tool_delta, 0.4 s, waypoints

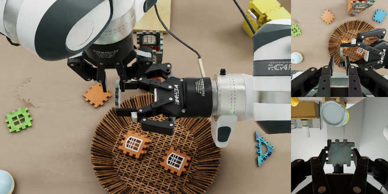R -45 680 395, -100 1 -1, 1 0 -100, 54. L -56 635 397, 0 100 1, 100 0 1, 28. Camera 867, 0 86 51, 100 0 0

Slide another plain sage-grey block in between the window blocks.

R501500500500500500460 L498501523500500500501
